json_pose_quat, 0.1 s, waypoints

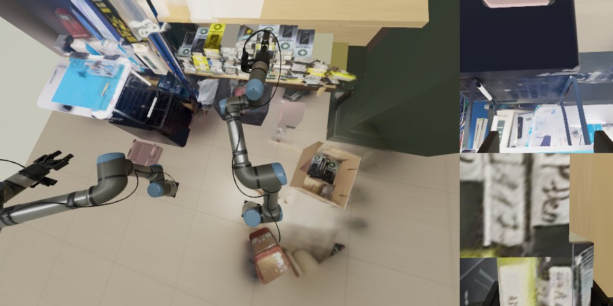R 921 -263 660, 100 0 -7, 7 0 100, 76. L 155 755 577, 83 1 -56, 1 100 3, 87. Camera 244 -306 1184, 17 17 -97, 23 -97 -13
{"right": {"position": [0.921, -0.263, 0.660], "rotation": [0.483, 0.516, 0.517, 0.483], "gripper": 0.076}, "left": {"position": [0.155, 0.755, 0.577], "rotation": [0.470, 0.012, 0.883, 0.010], "gripper": 0.087}}

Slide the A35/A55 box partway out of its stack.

{"right": {"position": [0.921, -0.262, 0.657], "rotation": [0.486, 0.512, 0.514, 0.487], "gripper": 0.036}}
